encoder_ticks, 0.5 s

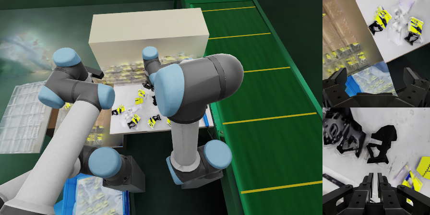R joints -166 -73 117 -134 -90 171, 457 21 59, 0 -1 -100, -39 92 -1, 8. L joints -196 -124 131 -97 -90 10, 276 294 229, -1 0 -100, -43 -90 1, 84. Camera -157 4 924, 48 -2 -88, -7 -100 -1
156,1218,3383,518,1022,3996,8,-177,638,3539,949,1023,2165,84

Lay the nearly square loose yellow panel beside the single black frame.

156,1227,3389,505,1023,4010,8,-154,640,3518,965,1024,2186,84
